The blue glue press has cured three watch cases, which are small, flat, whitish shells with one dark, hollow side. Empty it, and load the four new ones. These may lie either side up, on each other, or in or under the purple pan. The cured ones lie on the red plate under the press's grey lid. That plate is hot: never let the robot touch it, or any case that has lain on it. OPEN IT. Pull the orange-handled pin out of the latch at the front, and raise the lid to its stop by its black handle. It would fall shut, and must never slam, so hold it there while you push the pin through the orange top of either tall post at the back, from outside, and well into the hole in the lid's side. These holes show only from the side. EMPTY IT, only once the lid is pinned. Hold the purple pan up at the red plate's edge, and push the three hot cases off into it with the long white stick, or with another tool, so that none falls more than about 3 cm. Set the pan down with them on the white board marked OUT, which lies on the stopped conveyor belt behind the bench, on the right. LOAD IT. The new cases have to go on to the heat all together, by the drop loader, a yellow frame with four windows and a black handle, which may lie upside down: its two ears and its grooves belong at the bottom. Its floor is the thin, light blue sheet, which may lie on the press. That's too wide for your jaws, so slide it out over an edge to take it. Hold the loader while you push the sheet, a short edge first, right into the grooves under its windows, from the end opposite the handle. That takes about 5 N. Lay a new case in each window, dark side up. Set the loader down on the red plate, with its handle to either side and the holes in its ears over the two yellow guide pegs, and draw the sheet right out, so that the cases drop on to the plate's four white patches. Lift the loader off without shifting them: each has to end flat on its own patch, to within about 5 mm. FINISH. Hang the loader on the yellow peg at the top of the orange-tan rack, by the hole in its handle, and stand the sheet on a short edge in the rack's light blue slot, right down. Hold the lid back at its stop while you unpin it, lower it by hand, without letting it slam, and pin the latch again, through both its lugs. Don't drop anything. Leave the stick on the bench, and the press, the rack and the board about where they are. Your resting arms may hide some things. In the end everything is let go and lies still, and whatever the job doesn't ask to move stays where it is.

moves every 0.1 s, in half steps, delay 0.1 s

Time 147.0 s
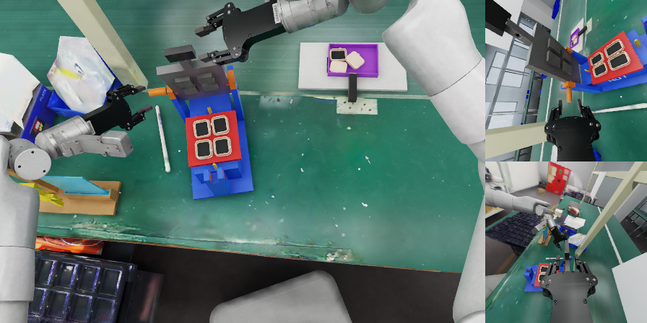C568 R465620350407536499488472595038e577623294 L423667356562540567508582444040e388637234

hold
hold
hold
hold
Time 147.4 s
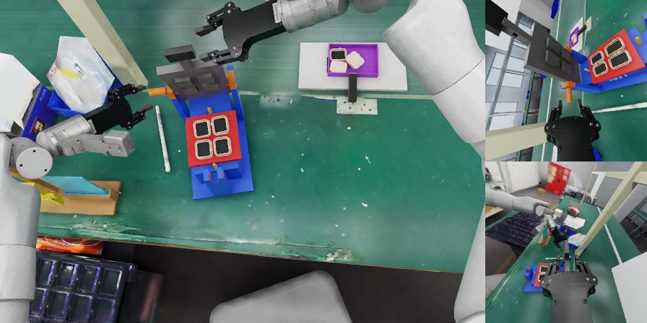C568 R465620351407536499488471595038e577622294 L423667356562540567508582444040e388637235

hold
hold
hold
hold
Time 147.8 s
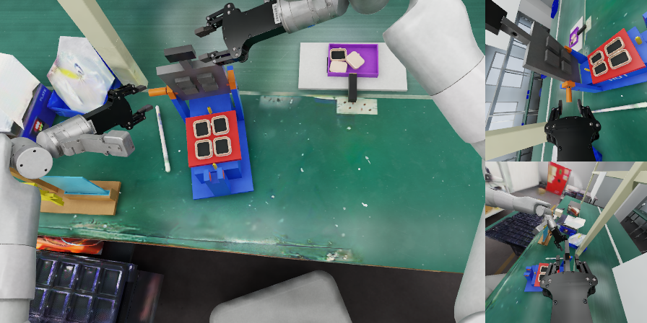C568 R465620350407536499488472595038e577622295 L422667357562540567508582444040e388637235

R474510501499500502488 L512508513500500500488
R449520501499500502488 L525516524500502500488
R435528498497498501491 L532518529498502499492
R435530498 L529518532
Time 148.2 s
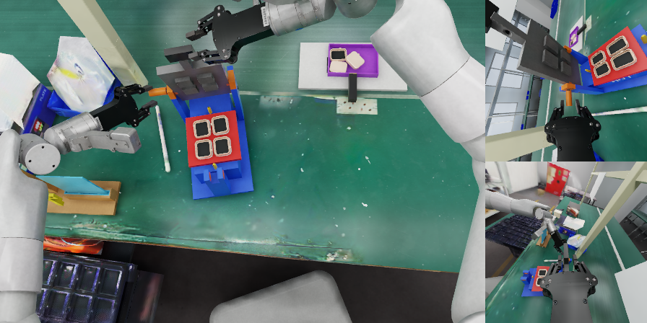C568 R457622351406535499488472595027e573623296 L426670360563541567507582443029e391637238

R460520499498500499482 L517510519500500500471
R485510495498500499482 L507502505500502500471
R498504499500500500488 L497500501500500500483
R498504499 L499500502500500500485
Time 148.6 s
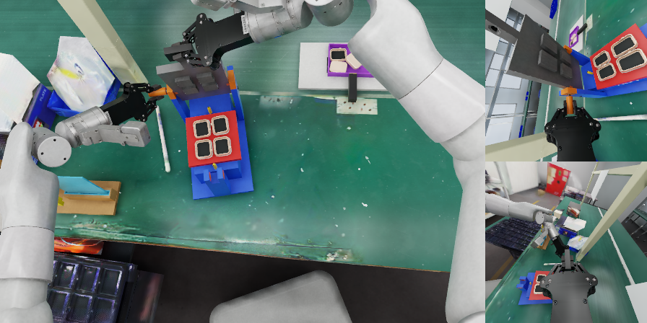C568 R452624351406535499489472595012e569624297 L428671363563541566507582443015e394637242

R498504499 L500500500500500500485
R498504499 L500500500500500500485
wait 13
R499502504496500499500
R497500508
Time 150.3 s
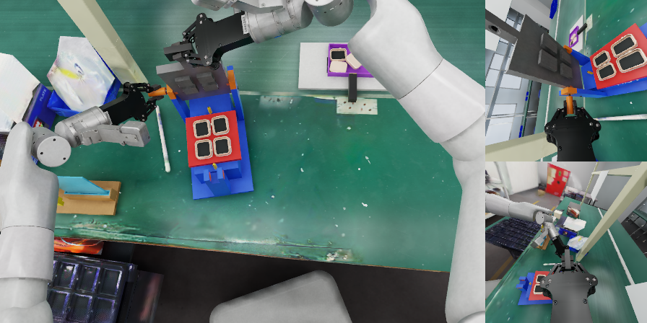C568 R452624351406535499488473595012e569624297 L428671363563541566507582443015e394637242

R498502506
hold
L490500499
L482500498
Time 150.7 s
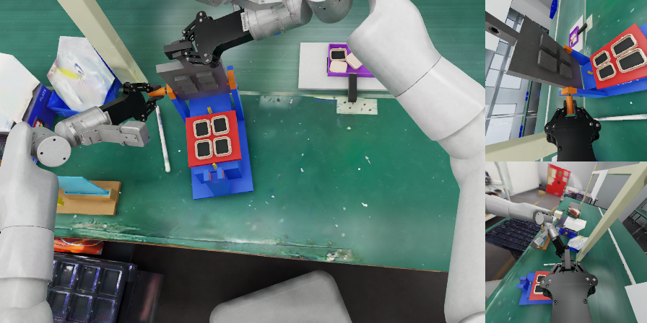C568 R452624352406535498488474596012e568624298 L428671363563540566507582443016e394637242

L465500496
L453500494
L447500494
L449500494
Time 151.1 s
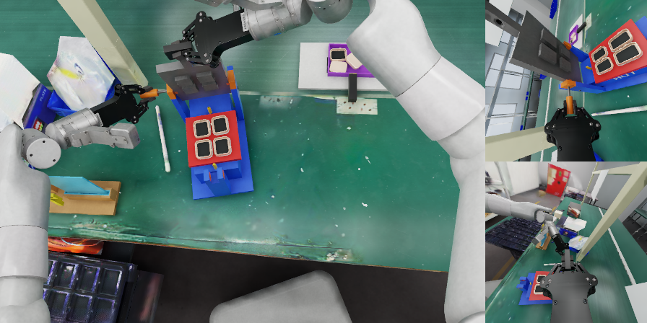C568 R452624352406535498488474596012e568624298 L421671362563540566507582443016e393636242

L461500497
L471498498
L487496500
L496496501
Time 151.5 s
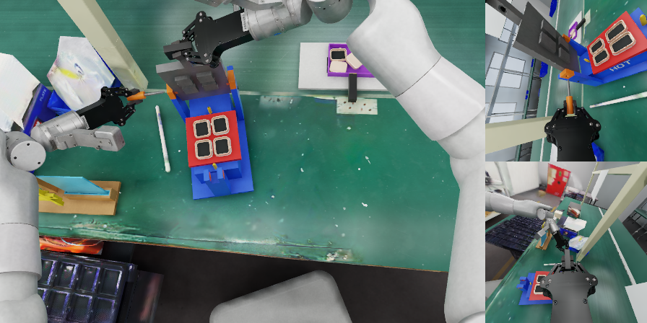C568 R452624352406535498488474596012e568624298 L415672361563541566507582443016e393634243

hold
hold
hold
hold
hold
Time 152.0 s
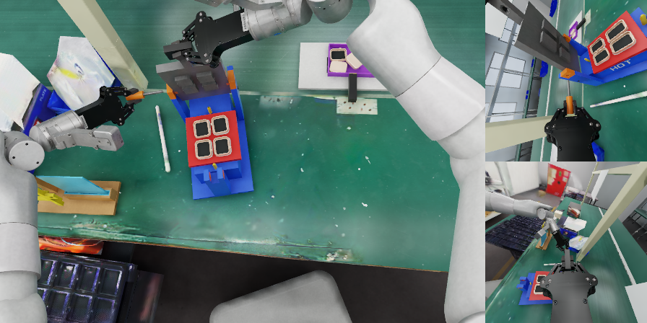C568 R452624352406535498488474596012e570624297 L415671361563541566507582443016e392635241

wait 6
R502508484508500501500 L503502480498500499490
R504514465516500502500 L506502460496500499490
R509528439528500504500 L506508430492500499490
R510536423537500505500 L512508413490500499490
R512546417537500505505 L513510405491500501490
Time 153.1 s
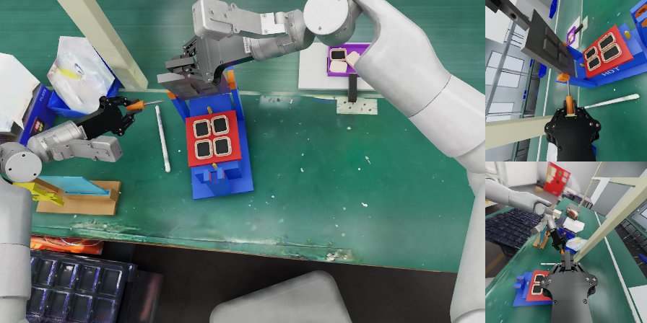C568 R453628341405532505490455589013e578628292 L417671350563542565508579440016e386637230

R513552422537500505500 L513512405491502501490
R512558426537500503500 L513510405490502499490
R513564428535500502500 L512508407489500500490
R513570434535502504500 L517512406489500500490
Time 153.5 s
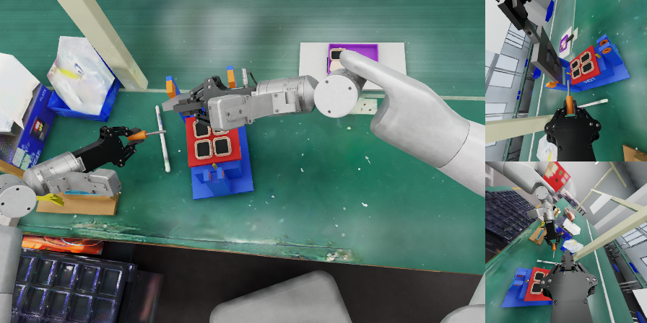C568 R455637327404526514492431572013e589632283 L420672331564547561508575435016e378637213

R511574438535502504500 L518512407490500499490e482490419
R509578444535500504500 L522522425492500499490e491496437
R509582450535500504500e520526461 L526528444
R509586457535502504500e513532464 L529532466496500501490
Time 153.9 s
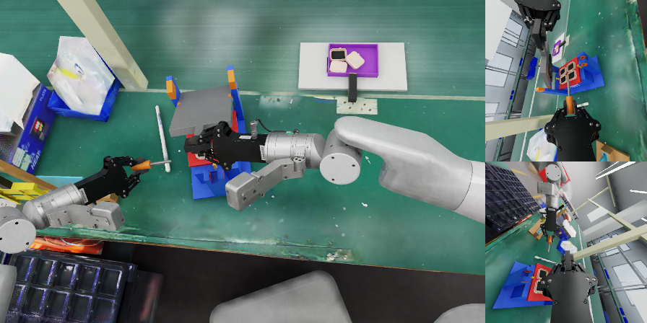C568 R456651315403517520495413549013e595635275 L425675317564549559509572431016e375635201

R507588462535504504500 L527532478
R506590470535502504500 L530532487
R506590477535502504500 L533534491
R505582485530502504500 L534534493
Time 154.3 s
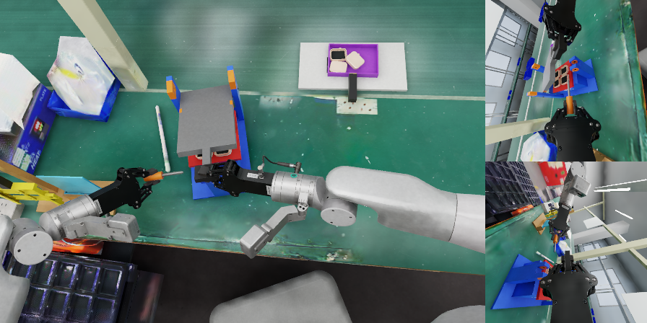C568 R457668308403507523498403523013e595641270 L430680314564550559509571431016e376637199

R503574491527504503500 L532534492
R503550499518502502500 L525526494
R502530501510502501500 L521520495
R501518503508502503500 L512510496
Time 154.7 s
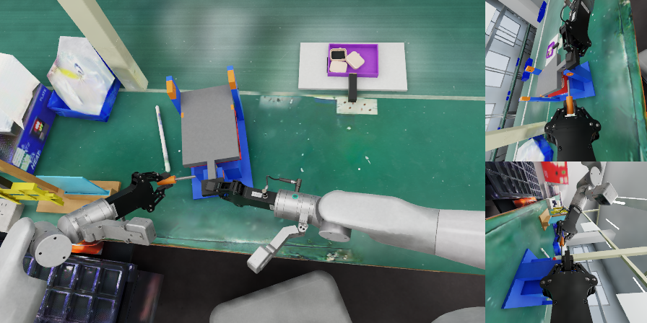C568 R457679306403502525500400508012e593647268 L434685314564550559509571430016e377639199

R501518503508502503500 L508506496
R501518504508502501500 L503504497
R501520504508502501500 L503504497
R501514504508500503500 L503504497
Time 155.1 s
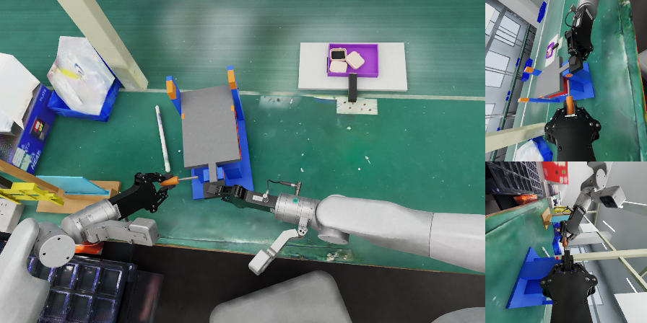C568 R457683306403500525501400502012e591648267 L435685314564550559509571430016e377639199

R501510504 L503504499
R501502504
R501498504
R501498504
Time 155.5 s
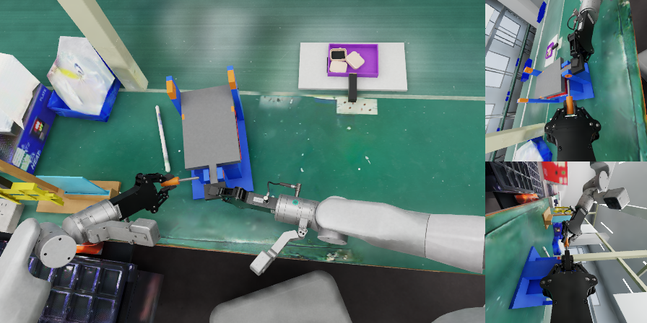C568 R457684306403499525501400501012e590649267 L435686313564550559509571430016e377639199

R501498504
R501498504
R501498504
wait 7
R501498503502502501514 L504500499
L508500501
L513500500
R499502497501500498495 L515498501
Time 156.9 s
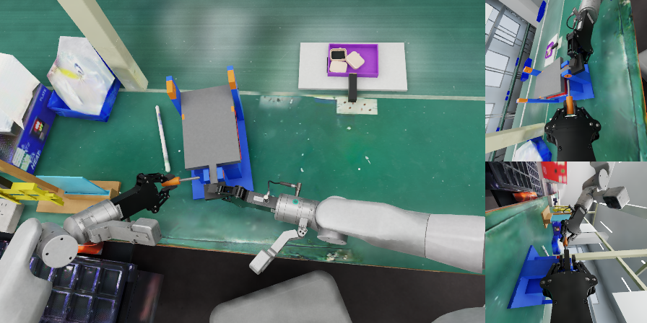C568 R457684307403498526502400500025e590649267 L436686314564550559509571430016e377640199

L513498500
L511498500
R501500498500500500512 L511498500
R501500498500500500513 L511498500
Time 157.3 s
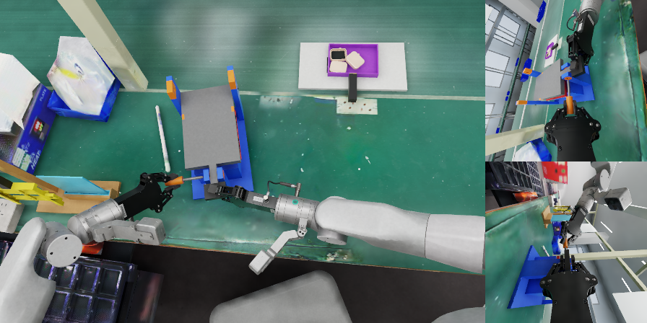C568 R457684306403499526501400500022e590649267 L438686314564550559509571430016e378640200

R500500500500500500510 L513498500
L513498500
L515496501
L517496500
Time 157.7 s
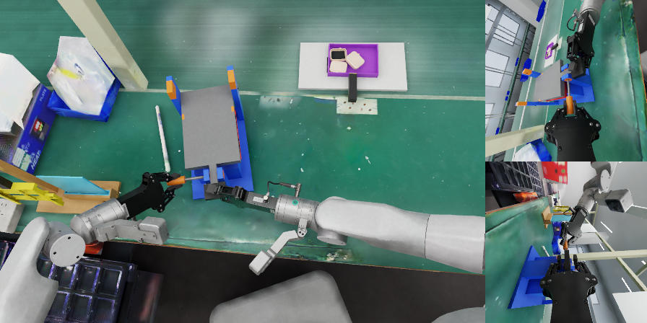C568 R457684306403499526502400500031e590649267 L438687314563551559509571430016e378641200

L522496499
L526494499
L529494497
L529494497
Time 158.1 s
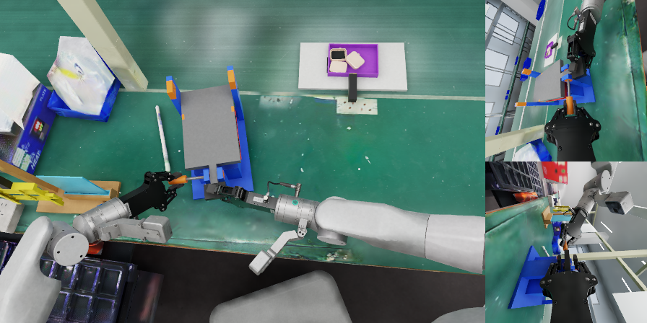C568 R457684306403499526502400500031e590649267 L441687315563550559509571430016e378641200

L515494499
L515494499
L517496500
L517496500
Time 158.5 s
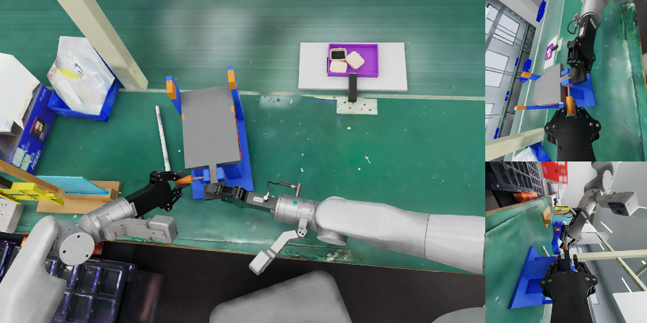C568 R457684306403499526501400500031e590649267 L443687315563550559509571430016e379642201

L517494500
L515494499
L517496500
L517496500
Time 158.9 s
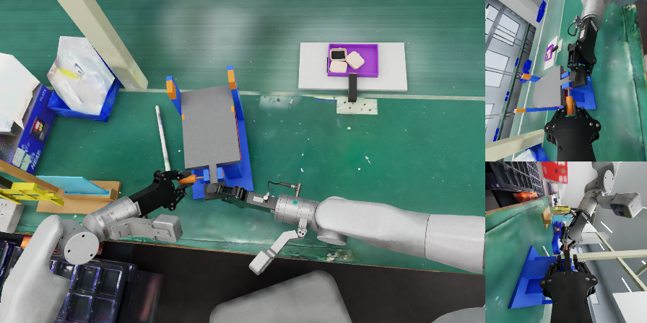C568 R457684306403499526501400500031e590649267 L445686315563550559509571430016e379643202

L522496499
L526496499
L530496500
L532494499
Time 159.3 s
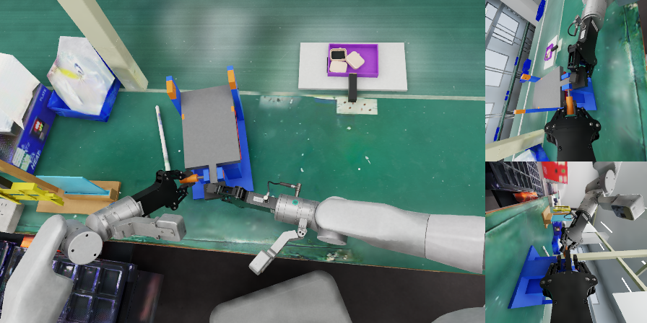C568 R457684306403499526501400500031e590649267 L446687315562551559509571430016e379643202

L530494498503504497490
L530494500503504497490
L530494500501506496490
L530494500501506496490
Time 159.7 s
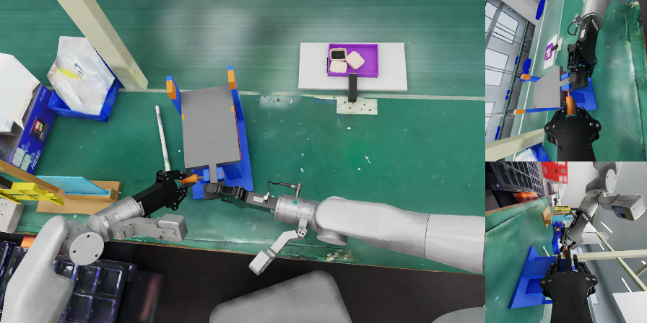C568 R457684306403499526501400500031e590649267 L446687315561552560509571430016e379643202

L530494498501504496490
L530494498502504494490
L530494500502504494490
L530494500501506496490
